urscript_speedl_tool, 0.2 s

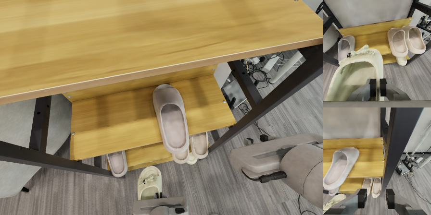R 240 399 106, -14 77 63, 98 0 21, 31. L -18 726 -33, -10 83 55, 99 7 8, 6. Camera 1216, -1 89 45, 100 1 0

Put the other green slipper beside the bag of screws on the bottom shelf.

speedl(in_tool([0.000, 0.000, 0.000, 0.00, 0.00, 0.00]), a=5) # right
rq_move(151) # right
speedl(in_tool([-0.073, 0.029, 0.123, -0.01, -0.06, 0.04]), a=5) # left
rq_move(255) # left
